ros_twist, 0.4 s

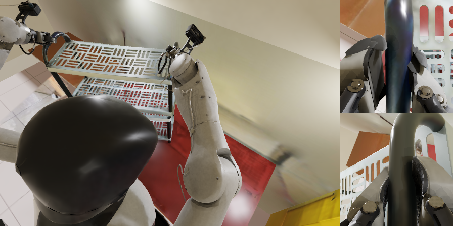R 577 223 650, 60 74 -31, 38 -60 -70, 15. L 285 685 652, 65 42 -63, 53 -85 -2, 15. Camera 61 -206 1111, 45 39 -80, 65 -76 0

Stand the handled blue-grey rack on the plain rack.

right_twist: {linear: {x: -0.008, y: 0.023, z: -0.007}, angular: {x: 0.00, y: -0.01, z: 0.02}}
right_gripper: {position: 0.000}
left_twist: {linear: {x: -0.011, y: 0.020, z: -0.007}, angular: {x: 0.02, y: -0.02, z: 0.03}}
left_gripper: {position: 0.000}
